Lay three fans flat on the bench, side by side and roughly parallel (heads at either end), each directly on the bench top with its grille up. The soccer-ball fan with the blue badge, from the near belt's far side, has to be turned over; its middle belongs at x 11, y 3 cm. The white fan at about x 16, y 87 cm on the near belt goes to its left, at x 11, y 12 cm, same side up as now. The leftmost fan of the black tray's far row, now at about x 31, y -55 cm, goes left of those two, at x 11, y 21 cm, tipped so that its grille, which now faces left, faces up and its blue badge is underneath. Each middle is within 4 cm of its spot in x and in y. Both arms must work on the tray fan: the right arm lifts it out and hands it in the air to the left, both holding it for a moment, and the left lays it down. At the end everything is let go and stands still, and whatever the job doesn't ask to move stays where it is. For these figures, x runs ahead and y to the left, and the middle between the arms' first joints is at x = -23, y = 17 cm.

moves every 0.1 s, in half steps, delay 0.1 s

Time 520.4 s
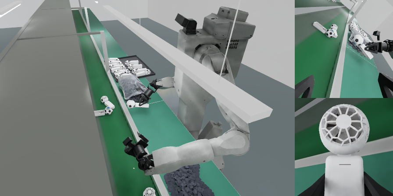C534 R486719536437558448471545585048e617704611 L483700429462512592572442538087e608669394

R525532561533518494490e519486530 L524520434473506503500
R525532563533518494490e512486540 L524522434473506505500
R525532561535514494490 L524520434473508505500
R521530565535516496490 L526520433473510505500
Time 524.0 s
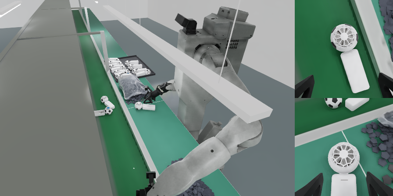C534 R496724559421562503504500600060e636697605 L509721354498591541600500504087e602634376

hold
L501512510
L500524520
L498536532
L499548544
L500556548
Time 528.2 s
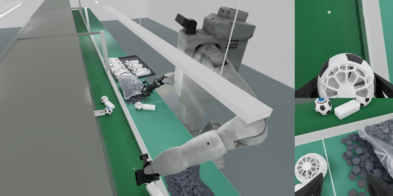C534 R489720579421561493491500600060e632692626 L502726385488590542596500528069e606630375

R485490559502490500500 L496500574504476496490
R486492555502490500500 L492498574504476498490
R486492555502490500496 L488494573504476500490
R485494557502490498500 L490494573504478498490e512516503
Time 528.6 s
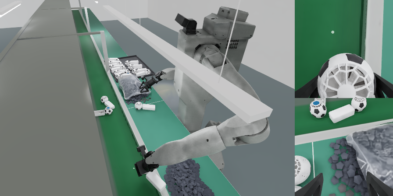C534 R485717592421560487483499599060e629685640 L499726402479589542588499547069e607628375

R485494559502490498500e484460567 L489496575504478498490e515530508
R485496557500490500500e485458563 L487500577506474501490
R487496557502490500500 L494504584508476499490
R487496561502490498500 L493502582508476499490
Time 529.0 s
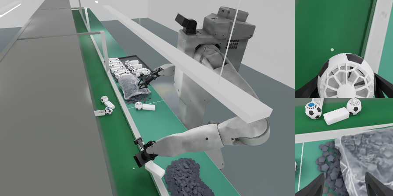C534 R482715602422560482477499597057e627679650 L497725413474588539580498560069e609632376

R485496557500490498500 L485496579508474501490
R485496559502490500500 L483492581508474503490
R485494559502490500500e493478525 L483490581508476503490
R487496559502490498500e496484518 L482492583508476501490
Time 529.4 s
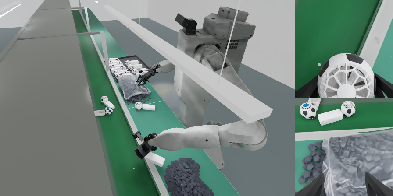C534 R479713613423560476470499595057e625673658 L495726428467587536568495573069e612644381

R485496559500492498500 L483494581508476501490
R485496559500492500500 L480492582508474503490
R483496560502492498495 L484492585510474501490
R483496560502494498495e487496509 L484492587510474501490e498578552
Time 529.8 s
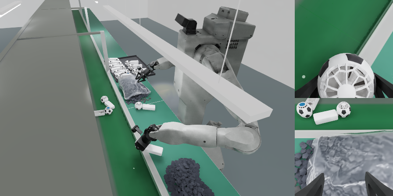C534 R476711626425560471463498593055e623669662 L492726443460586531552493585069e615662390

R481498558502494496500e486508500 L482492589508476503490e492572551
R481500562 L484490587508480501490
R481502562503500494500 L479486578506484503490
R481500562503500492500 L483490581506488501490e460524514
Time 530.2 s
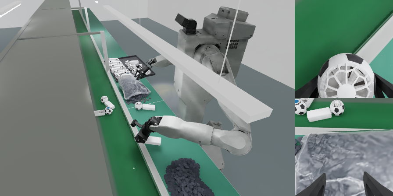C534 R473710636427561469460499592052e621668664 L490726457455585527538491592069e614674398

R479500562503500492500e473504509 L487490579e453514505
R481504560503502490500e475510503 L482486570
R477502562503504492500 L478484568500504502490
R481502560503504492500 L485492579502506500490e437510505
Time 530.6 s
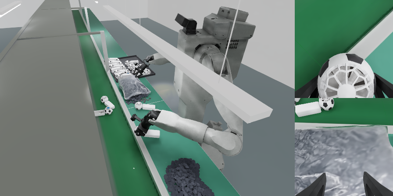C534 R469711648431566471460500592052e615667667 L488726473454585526535490593069e605679402

R481502564505502493500 L491494581502508498490e434504500
R479500564505502493500 L478488566498506502490
R479502562503502490500e466488518 L474484566498506502490
R479498562503502490500e466490516 L483492579500506500490e433514519
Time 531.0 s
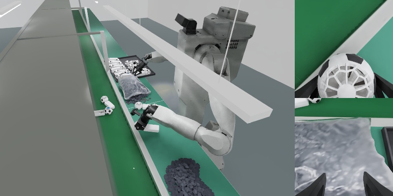C534 R467712659435571473461500592052e611664670 L488727486458586528539490591069e596681404

R477496564505502493500 L493496582502508498490e434510517
R477500564505502493500 L480490570500506500490
R477500564505502493500 L474486567500504502490
R477498562503502492500 L485492581502506500490e436516533
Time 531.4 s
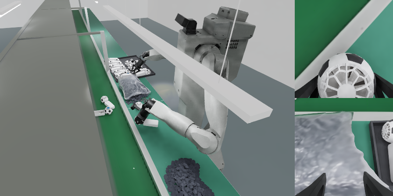C534 R464712671439575475463500593052e605661674 L487727501461587529544490589069e585684408

R479500560503502492500 L494498584502508498490e436512531
R481502560503502490500 L487494575500508498490
R481502560503502490500 L476488572
R479498562505502493500 L485494579500506500490
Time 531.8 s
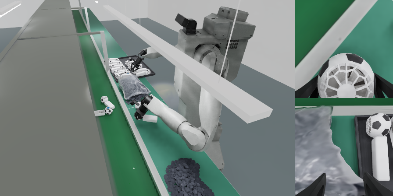C534 R460713684444580478464500593052e597656679 L484728517463588529547490588069e573688417

R477498562505502493500 L501504583502508496490e441506538
R477498560503502492500 L502504575502506496490e442500532
R484496538 L486494537
R484492536502502496500 L489498529500496504490
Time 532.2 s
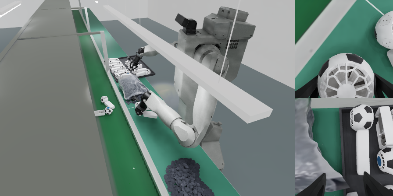C534 R457714696448583481465499594052e590650682 L486730531467589532551488585069e564690423

R486498535e470468515 L503514530e467492506
R487500539503502494500e468468514 L512520536500498498490e462484502
R486494535505500494500 L509518525502500498490
R489496527 L485504506502494504490
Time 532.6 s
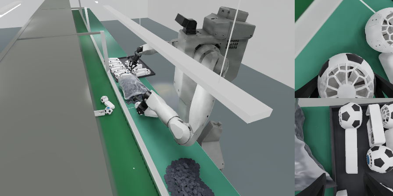C534 R455714700450585482466500594052e586646684 L489735536468590531550488586069e560689425

R490496521 L494510503e473480489
R492496519500502498500 L505514509e465474486
R494500515 L502508504500498500490
R492498515 L483500492500494504490
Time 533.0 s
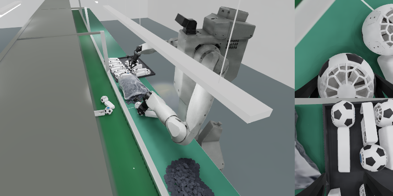C534 R454714704452586483466500594052e583644685 L490738539468589531549488587069e556687425

R492496515 L493508495e479484492
R495496511500500498500 L506512503500498498490e475480489
R495496507
R496496504 L487494492
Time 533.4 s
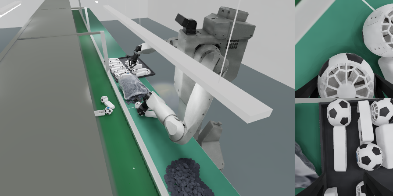C534 R454714707453586483466500594052e581643685 L490739539466589530547488587069e553685424

R496496502 L494498495
L498500496
L498500496
L498500496
L498500496
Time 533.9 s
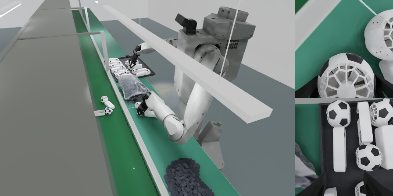C534 R453713707453586483466500594052e580642685 L489738539466589530547488588069e552684424

hold
hold
hold
hold
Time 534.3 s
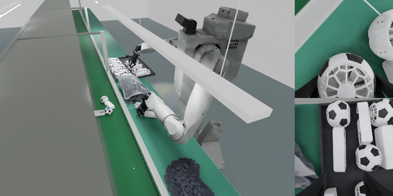C534 R453713707453586483466500594052e580642685 L489739538466589530546489588069e552684423

R498516496 L500500500500500500514
R497530492 L498500500500500500514
R494544485 L500500500500500500513
R486548484502498502500 Le479482492
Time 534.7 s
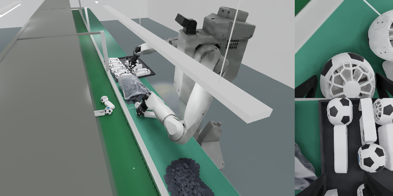C534 R453718706454587483466500594052e579643685 L489739538466589530546489588079e552684423

R482550484 L498476504502500504500e475476487
R478546485 L485448504503500510500
R475532491 L479430508507498513500
R477520493 L489442509505498509500
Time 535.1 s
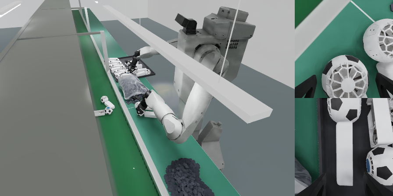C534 R451728702454587482465500594052e576648683 L487732539462587531546489588080e549681422

R480514496 L497456508503498506500
R484512498 L499466508504500504500e483482492
R488512497 L499474506504500504500e481480492
R491514495 L496484500
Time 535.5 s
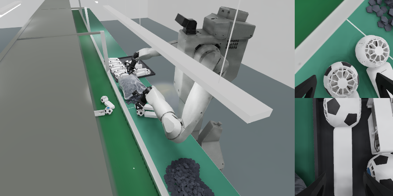C534 R448731702453587483465500594052e572652681 L486724541458584533546488588080e547679421

R493518495 L498496500
R491516495 L504504500
R491514495 L504506500e489488495
R490512497 L504504500e485484494
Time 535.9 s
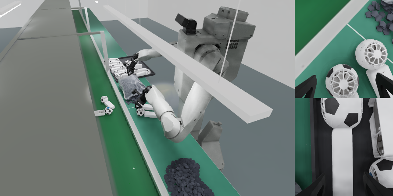C534 R447734701453587483465500594052e571654679 L485722540456584533546489588080e545678420

R490512497
R492512497 L496498500
R494506495500500502460 L502504500
R498502496500500502460 L506506501
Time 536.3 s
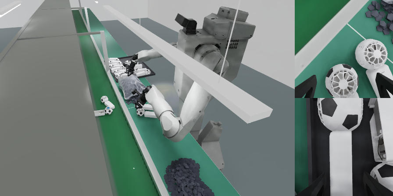C534 R445736701453586483466499594045e569656678 L485722540457584533546489588080e544676420

R500502498500500500462
R500502498500498500471
R498500498500498500471
R500500498500500500471
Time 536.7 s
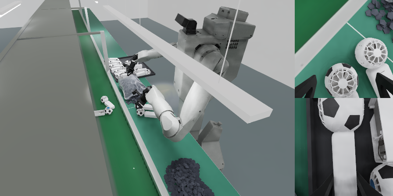C534 R445736701452586483466499594029e569656678 L486722540457584533546489588080e544676420

hold
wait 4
R500476500498500502490
R500450500
R500428500496498502490
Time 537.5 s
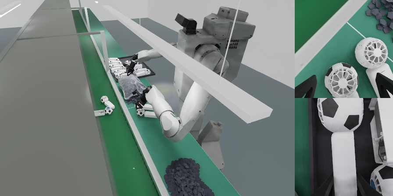C534 R445735700452586482466500594029e570656678 L486722540457584533546489588080e544676420

R499416506
R497418508500500502490 Le488488497
R501424494496498502490 Le486486496
R508430483494498501490 L496496500
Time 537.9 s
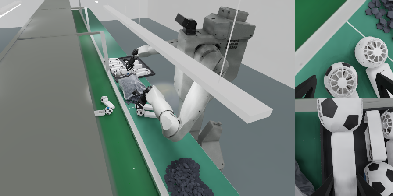C534 R444720700450584480465502594029e573649682 L486723540457584533546489588081e543675419

R510458487 L494494499
R513472473494496501490
R515472457488496503490 L504504500
R515474437483494506490 Le486486496
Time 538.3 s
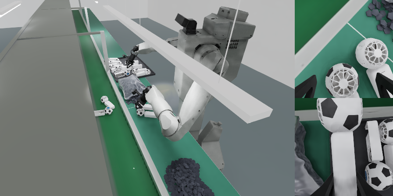C534 R445708695449582474463506593029e577645684 L486722540457584533546489588081e542674419

R522498430483494504490 Le484482496
R525508424483494504490 L496496500
R525508422483494506490 L494496499
R521498424481494508490 L504502500
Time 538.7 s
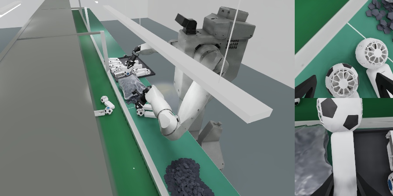C534 R449708683447577465460514591029e583649683 L485722540456584533546489588081e541672419

R519496426481494508490 L506504501
R517494425483494508490 Le484484496
R517492425483494508490 Le482482496
R517492423483494510490 L494494499
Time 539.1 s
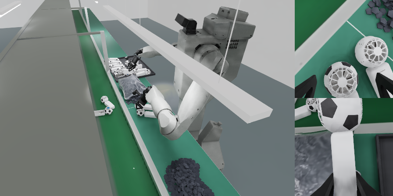C534 R453707667445569453455524586029e590656679 L487723540457584533546489588080e540671418

R517492425481494510490 L494494499
R519496426481494508490e526524483 L504504500
R519494426483494508490 L506506501
R519494424483492508490
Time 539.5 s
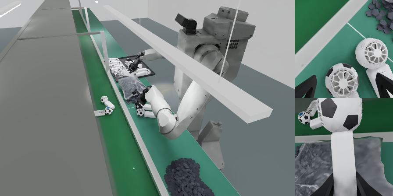C534 R456707654444560444451531582029e594662675 L486722540457584533546489588081e539670418

R517494423483492510490
R517494425483494510490 Le488488499
R517492421481494508490 Le490488499
R517490421481494508490
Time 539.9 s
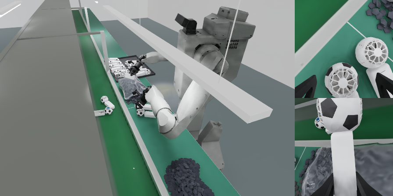C534 R461707638444550434445537575029e599668671 L486723540457584533546489588081e538669418

R515490425483496508490
R515488423483496508490
R515490423483498506490
R515490425485500504490e521540460
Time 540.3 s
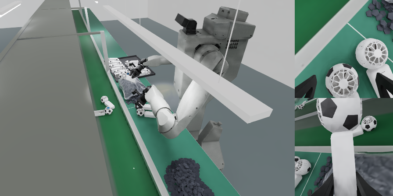C534 R464706625444541428442543570029e603673666 L485722540456584533546489588081e537669418

R517490425486502502490
R517490423486502502490
R519492424488502501490
R517490423488502501490
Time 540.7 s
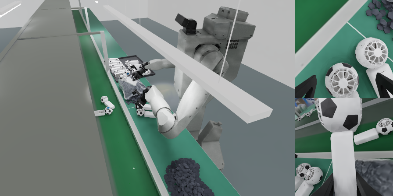C534 R467705611442534426443547567028e607680658 L486722540456584533546489588081e537669418

R517488423486502500490
R517490423486502500490 L498486500506498505500
R517490425488502501490 L494472501511496511500
R517488425488502501490 L490456497516494518500
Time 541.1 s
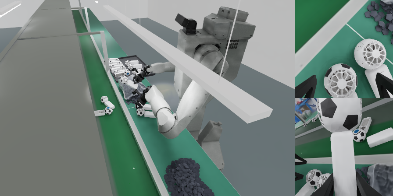C534 R471705597441529425444553564028e611686650 L485721541455582535545488588081e538669417

R517488425486504500490e520532446 L489446495520492520500
R517488423486504500490e521532442 L491444495522490521500
R519490424486502500490 L491446495522490523500
R519490426488502501490 L492446497522490523505
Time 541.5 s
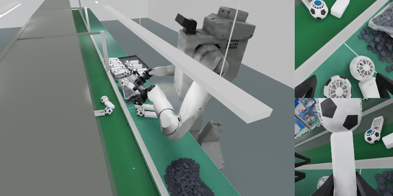C534 R475704582439523424447559561028e615691641 L482709541441568543543481589081e542668413

R514490429488504501490 L494446495522490521505e538516484
R514486427488504501490 L492446497522492521500e540520488
R517488425488502501490 L494450495522492521500
R516486431488502503490 L498460496518492518500
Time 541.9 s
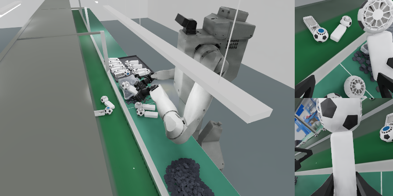C534 R479704565438517424449565556028e619696630 L479696541427548549541473587084e548670410

R510488445490504503490e514516451 L496460498516492516500
R507490457492504501490 L494464497515494514500e526520503
R505492474 L498480498507496507500e524520503
R504492478 L502492496506496505500
